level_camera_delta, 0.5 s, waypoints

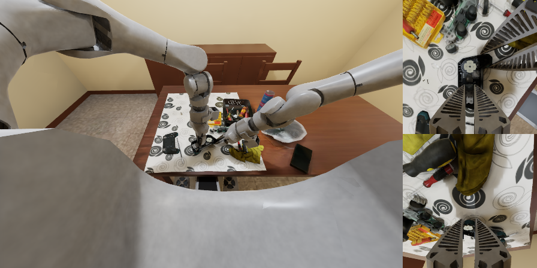R 87 531 379, -47 84 26, -49 0 -87, 31. L -10 531 381, 0 100 0, 50 0 -86, 20. Base. Head 0 51. Camera 560, -1 77 64, 100 1 0

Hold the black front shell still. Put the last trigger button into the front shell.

R500500500500500500496 L501506501500500500493
